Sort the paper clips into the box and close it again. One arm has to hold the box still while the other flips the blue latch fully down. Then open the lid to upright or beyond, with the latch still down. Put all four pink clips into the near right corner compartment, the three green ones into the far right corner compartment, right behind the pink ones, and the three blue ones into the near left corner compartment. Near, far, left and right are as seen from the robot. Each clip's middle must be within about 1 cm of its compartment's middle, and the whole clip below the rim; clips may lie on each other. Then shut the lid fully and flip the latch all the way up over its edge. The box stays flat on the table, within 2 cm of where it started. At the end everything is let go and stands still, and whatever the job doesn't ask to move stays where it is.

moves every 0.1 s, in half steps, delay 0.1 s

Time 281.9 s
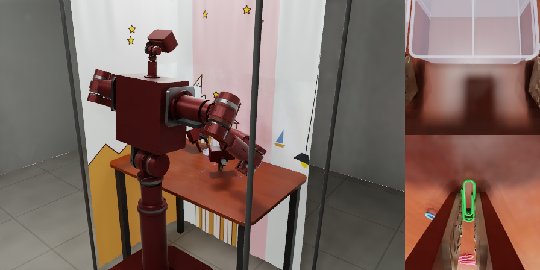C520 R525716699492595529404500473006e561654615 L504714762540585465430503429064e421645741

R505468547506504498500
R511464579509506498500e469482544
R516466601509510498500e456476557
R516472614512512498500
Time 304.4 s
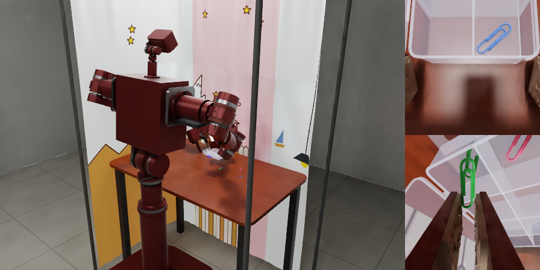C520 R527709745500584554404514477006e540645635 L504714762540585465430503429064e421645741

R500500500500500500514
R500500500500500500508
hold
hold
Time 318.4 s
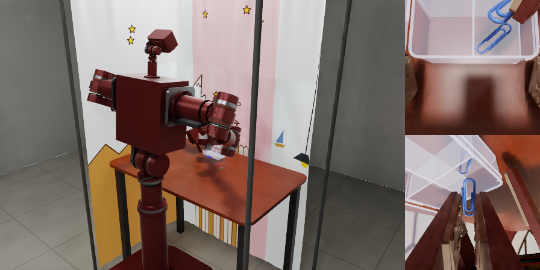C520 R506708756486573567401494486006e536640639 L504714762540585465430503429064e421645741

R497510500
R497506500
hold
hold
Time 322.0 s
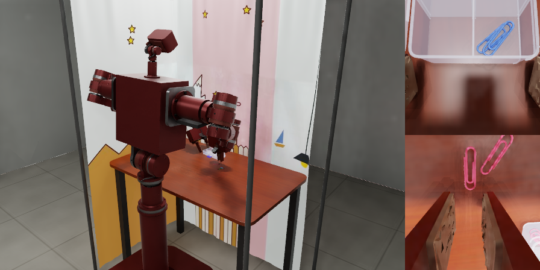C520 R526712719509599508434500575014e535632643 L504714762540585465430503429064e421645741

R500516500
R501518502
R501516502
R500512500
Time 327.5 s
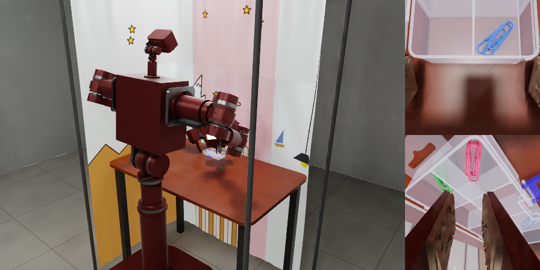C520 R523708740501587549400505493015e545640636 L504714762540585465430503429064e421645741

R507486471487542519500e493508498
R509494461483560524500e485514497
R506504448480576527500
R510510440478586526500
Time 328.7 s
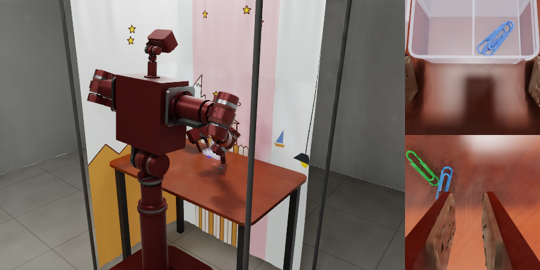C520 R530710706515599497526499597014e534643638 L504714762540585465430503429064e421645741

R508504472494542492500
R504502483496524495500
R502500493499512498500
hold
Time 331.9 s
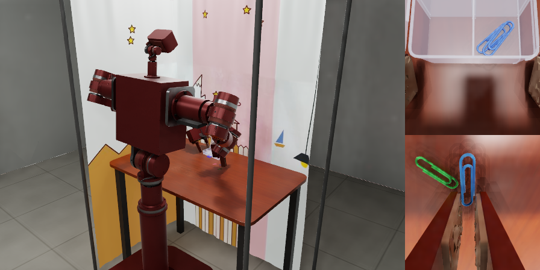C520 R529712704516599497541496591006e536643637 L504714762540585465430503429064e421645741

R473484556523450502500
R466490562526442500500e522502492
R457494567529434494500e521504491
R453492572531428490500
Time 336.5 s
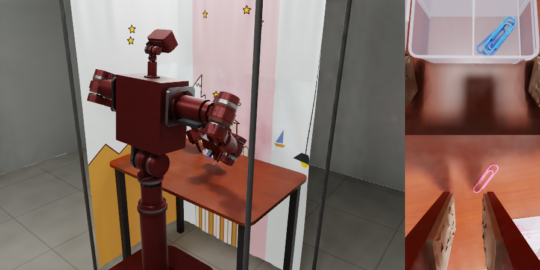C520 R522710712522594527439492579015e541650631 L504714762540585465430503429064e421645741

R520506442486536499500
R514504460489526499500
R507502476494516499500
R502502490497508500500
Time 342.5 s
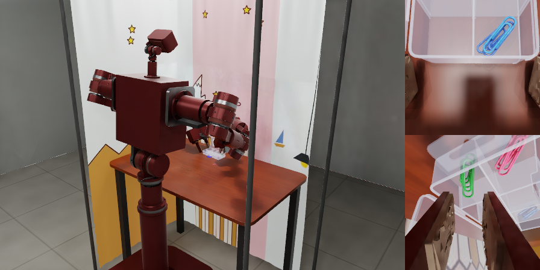C520 R529708743476581554405492471016e550643632 L504714762540585465430503429064e421645741

hold
hold
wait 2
R500494500
R500490500
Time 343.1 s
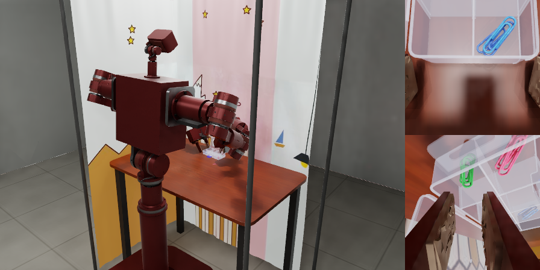C520 R528708743476581554405492471014e551642633 L504714762540585465430503429064e421645741

R494486487495486491500
R488484473492472484500
R480494457489452478500
R474504446486438473500
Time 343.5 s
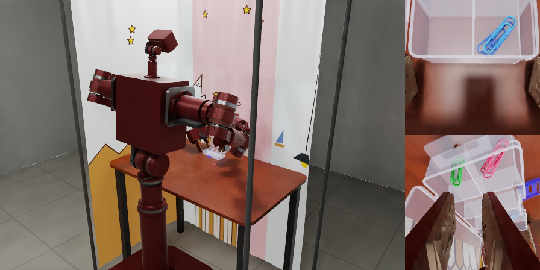C520 R526706737475586545413500451014e551639634 L504714762540585465430503429064e421645741

R470512439484430474500
R467518434484422477500
R470520439484428484500
R473516445487434490500
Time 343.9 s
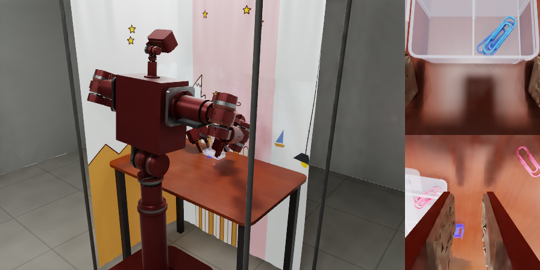C520 R520710724473594519453504412014e547634639 L504714762540585465430503429064e421645741

R478510461491454495500
R485506476493472498500
R494504489497486500500
R496500498
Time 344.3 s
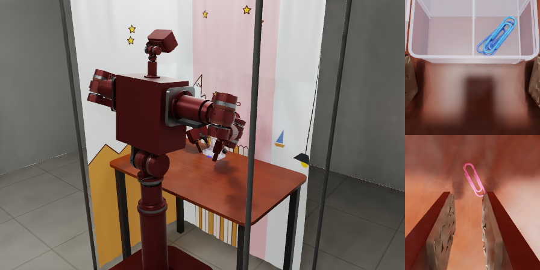C520 R517711718472596507477500403014e541632642 L504714762540585465430503429064e421645741

hold
hold
R500506500
R500512500500502500500
R499516498500504500500
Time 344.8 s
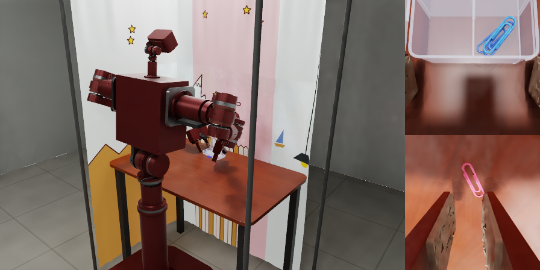C520 R517712718472596507476500403014e540632642 L504714762540585465430503429064e421645741

R499520498
R499518498
R497514500
R498508501
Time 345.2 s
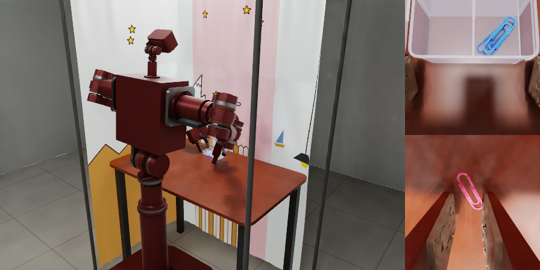C520 R517716718472596508475500403014e538633642 L504714762540585465430503429064e421645741

R500506500
hold
hold
hold
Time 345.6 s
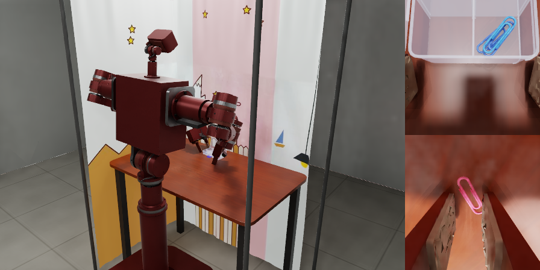C520 R517716718472596507475500403014e537633642 L504714762540585465430503429064e421645741

hold
R498500501500500500495
R498498501500500500495
R500500500500500500495
R496498498500500500495
R499496498500500500495
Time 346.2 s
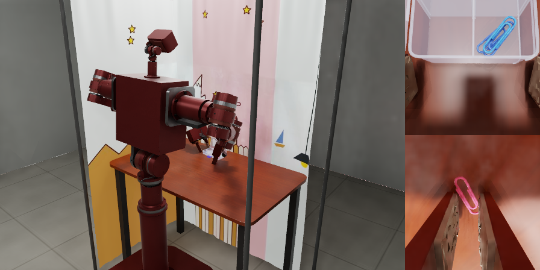C520 R516716718472596507475500403009e537633643 L504714762540585465430503429064e421645741

R502498499500500500495
R500500500500500500495
R500500500500500500495
R500500500500500500495
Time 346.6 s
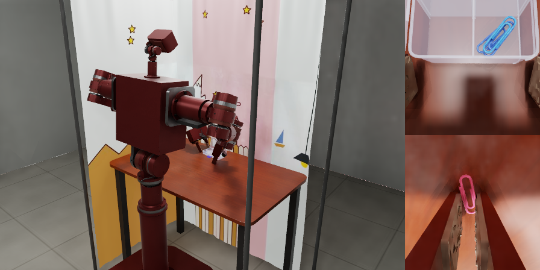C520 R516716718472596508475500403007e539633642 L504714762540585465430503429064e421645741

R500494500500500500507
R500488500
R504480507500516497500
R506474516499532496500
R513474528502552496500
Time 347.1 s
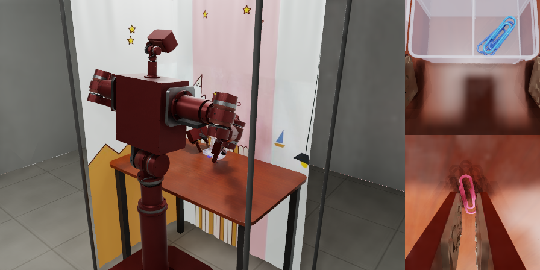C520 R517713719474596509466500406007e541633641 L504714762540585465430503429064e421645741

R516474538505568496500
R518484544507580499500
R518490550508588501500
R517492548512586505500
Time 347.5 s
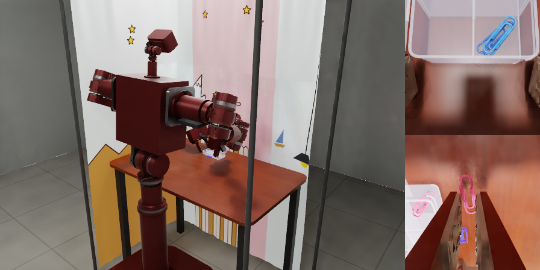C520 R521708729487595527416503446007e545635639 L504714762540585465430503429064e421645741

R515492547516582507500e487528490
R515500537515568509500e481530490
R507506531513554510500
R505512519508532506500
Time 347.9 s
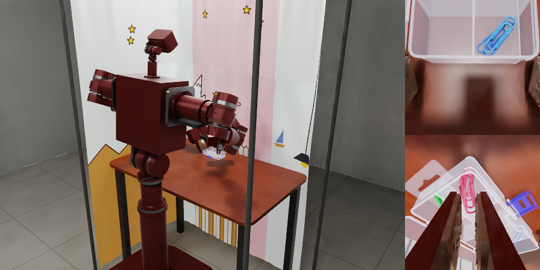C520 R523708737499591541400500497007e543639638 L504714762540585465430503429064e421645741

R500516510505514503500
R501514504503506500500
R501510502
R500504500
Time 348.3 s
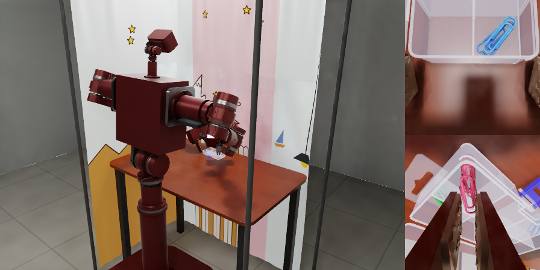C520 R524710739500590543400499503007e541641638 L504714762540585465430503429064e421645741

hold
hold
hold
R500500500500500500514
R500500500501500502508
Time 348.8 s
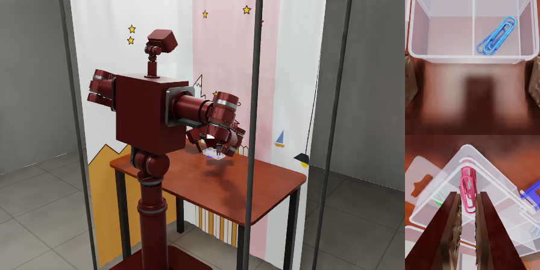C520 R524710739500590543400499503016e541641637 L504714762540585465430503429064e421645741

hold
hold
hold
hold
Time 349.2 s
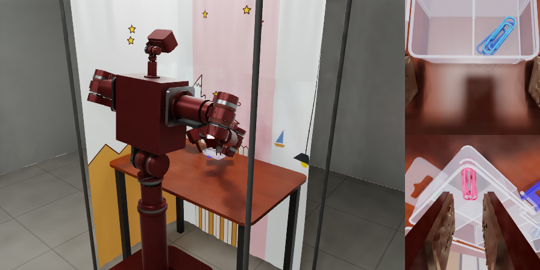C520 R524710739500590543400499503015e541641637 L504714762540585465430503429064e421645741

hold
R500494500
R500488500
R500478500499512506500
R501468502502522509500
R501466504506538516500
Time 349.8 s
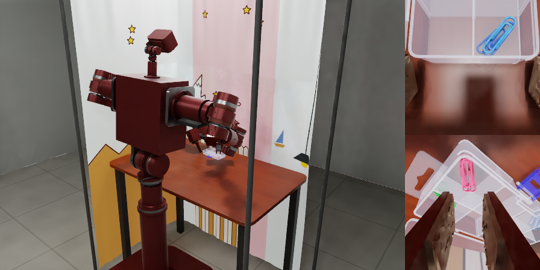C520 R523706739501590544401495512015e542641637 L504714762540585465430503429064e421645741

R503468503508552525500
R504472505510564531500
R505476506511572535500
R504476505513578541500
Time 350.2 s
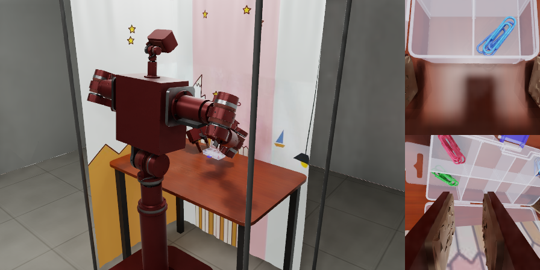C520 R525700740503587550421472555015e542644635 L504714762540585465430503429064e421645741

R504476505515584547500
R504476505517582548500
R502474506517580548500
R502476506517574548500
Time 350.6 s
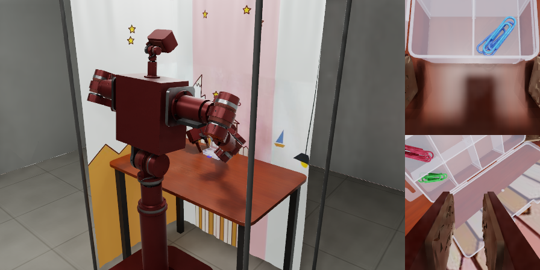C520 R526694741507582557484444581015e540649632 L504714762540585465430503429064e421645741

R499478506517566546500e498514488
R511478514513556538500e510498500
R526476525511544532500
R539482538508530522500
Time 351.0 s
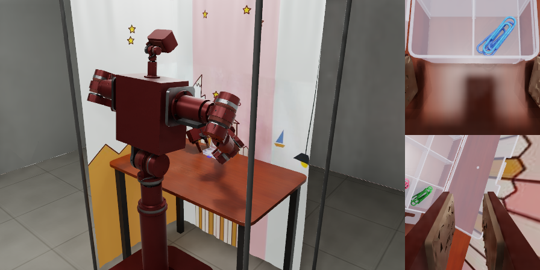C520 R527690743509578562531439573015e539651631 L504714762540585465430503429064e421645741

R545492546504518515500
R540506542504508507500e515460524
R534516534e512464521
R522524518
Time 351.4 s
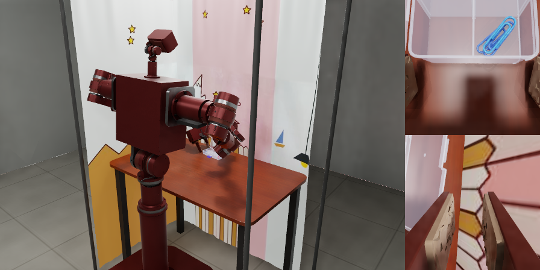C520 R537690753509576564545440566015e539645635 L504714762540585465430503429064e421645741

R505526506
R496524498
R495520494
R484506484e514506491
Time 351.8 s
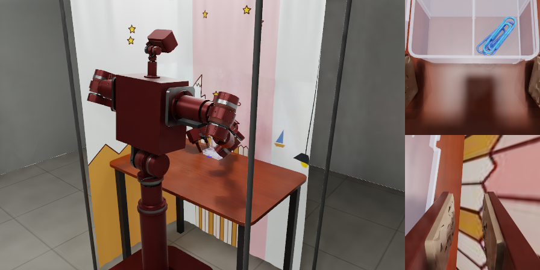C520 R537694753509576564545440566015e540645635 L504714762540585465430503429064e421645741

R474492475e518510488
R465494464
R458500459
R459522456
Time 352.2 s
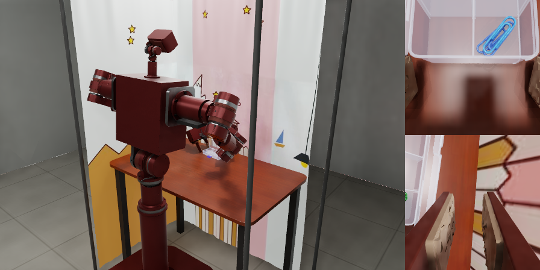C520 R530694746509576564545440566015e541650631 L504714762540585465430503429064e421645741

R461538459502500499500
R471550472
R483558483
R495548494
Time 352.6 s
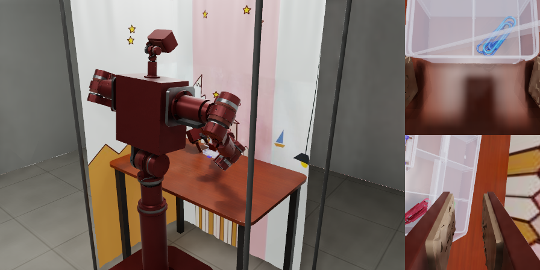C520 R524701741509576565545439565015e539656626 L504714762540585465430503429064e421645741

R503536500
R503522503e485510494
R503512503e486508496
R494494502
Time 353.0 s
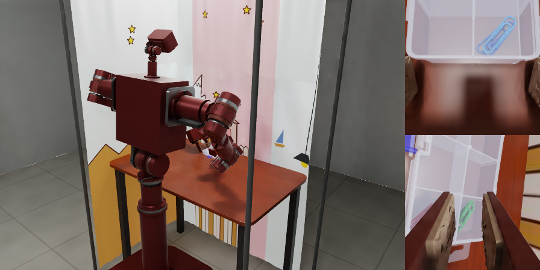C520 R524708741509575565544438565015e537658625 L504714762540585465431503428064e421645741

R489480499
R492484499
R498494501
hold
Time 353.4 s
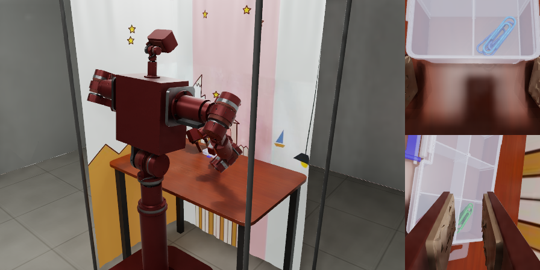C520 R523706741509576565544439565015e536658625 L504714763540585465430504429064e421645742

hold
hold
R486502499502500499533
R473502499502500499533
R460502499500500500509
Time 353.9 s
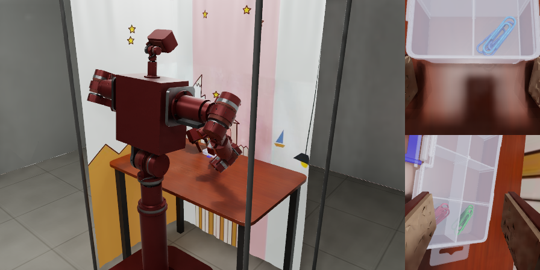C520 R521705741510575566544437565047e534658625 L504714763540585465430504429064e421645742

R450502500
R450506502
R453512505
R461516506
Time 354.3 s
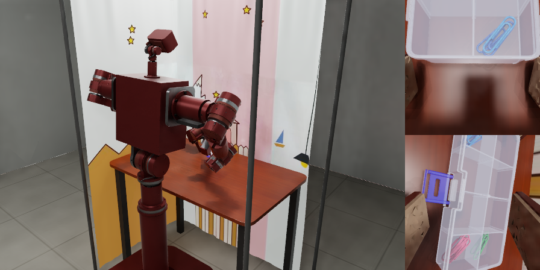C520 R511707741510575565545438565047e529658626 L504714763540585465430503429064e421645742

R470516504
R487510503
R499504506
R505502506
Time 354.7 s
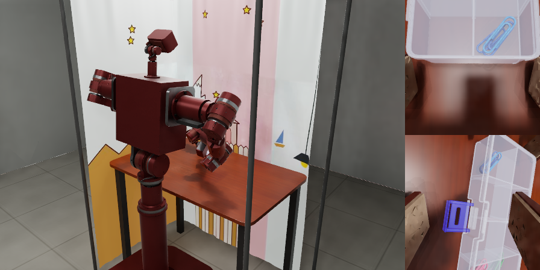C520 R507710742510575565544438565047e525658627 L504714763540585465430503429064e421645742

R505500506
R503502503
hold
hold
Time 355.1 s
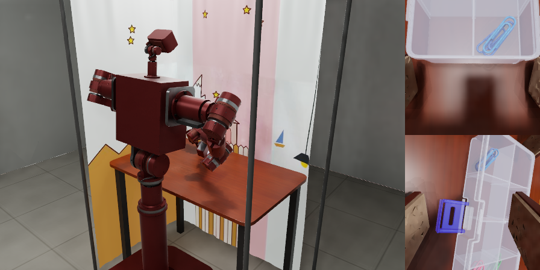C520 R508710743510575565545438565047e525658628 L504714763540585465430503429064e421645742

hold
R501502504
R502506506
R505504509
R509500511
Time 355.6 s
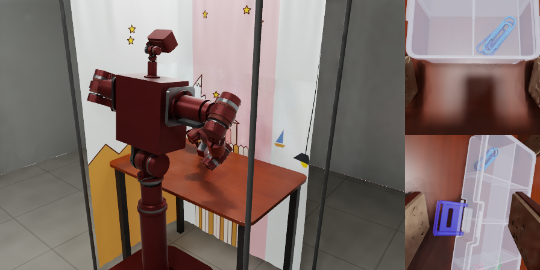C520 R509711744510575565544438565047e525657629 L504714763540585465430503429064e421645742

R509494508
R507488505
R507488505
R506490508
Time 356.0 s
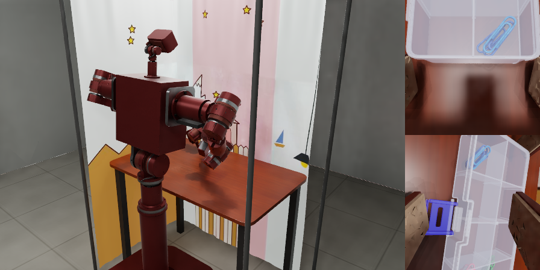C520 R510709745510575565544438565047e526655630 L504714763540585465430504428064e421645742

R505492506
R504492505
R495496494
R489498486
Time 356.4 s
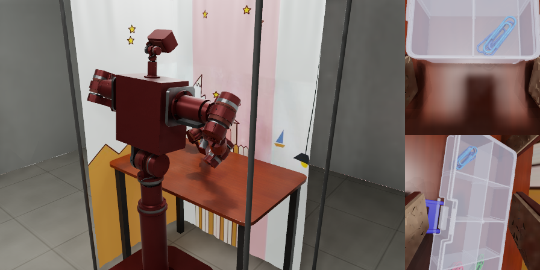C520 R510707746510575565545438565047e527654630 L504714763540585465430504428064e421645742

R490508488
R494516492
R497512497
R500504500e489506496
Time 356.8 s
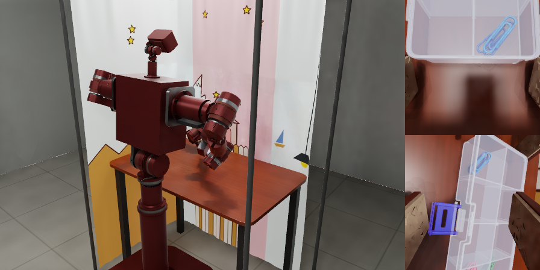C520 R508709744509575565545438565047e526656629 L504714763540585465430504428064e421645742

Re492506496
hold
hold
hold
